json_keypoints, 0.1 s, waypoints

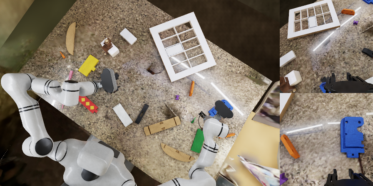R 458 -384 61, 19 -7 -98, -32 -95 1, 35. L 380 124 177, 40 -22 -89, -74 -65 -17, 37. Camera 292 -54 1163, 10 5 -99, 48 -88 1
{"right": {"points": [435.3, -375.0, 178.9, 466.8, -357.8, 61.1, 449.4, -409.9, 61.7]}, "left": {"points": [331.7, 150.4, 283.8, 358.4, 105.1, 172.3, 400.7, 142.0, 181.9]}}

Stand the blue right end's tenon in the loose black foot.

{"right": {"points": [442.2, -402.3, 178.1, 477.7, -386.6, 61.3, 458.5, -438.5, 61.6]}, "left": {"points": [331.9, 149.8, 283.9, 358.4, 104.1, 172.4, 401.4, 141.7, 182.2]}}
